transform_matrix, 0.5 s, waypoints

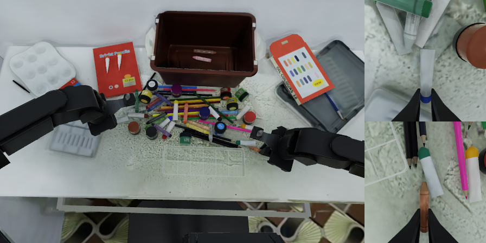R 303 -190 15, 14 32 -94, 93 -37 1, 9. L 384 256 15, 5 -8 -100, -92 -40 -1, 13. Camera 138 47 731, 33 -1 -94, 0 -100 1
right matrix: 0.342 0.930 0.135 0.303 0.874 -0.367 0.319 -0.190 0.347 0.009 -0.938 0.015; gripper: 0.009
left matrix: 0.400 -0.915 0.048 0.384 -0.912 -0.402 -0.085 0.256 0.097 -0.010 -0.995 0.015; gripper: 0.013

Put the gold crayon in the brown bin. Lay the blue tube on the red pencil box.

right matrix: 0.350 0.927 0.134 0.322 0.871 -0.375 0.319 -0.182 0.346 0.005 -0.938 0.058; gripper: 0.004
left matrix: 0.396 -0.917 0.041 0.401 -0.912 -0.398 -0.098 0.254 0.106 0.001 -0.994 0.054; gripper: 0.007
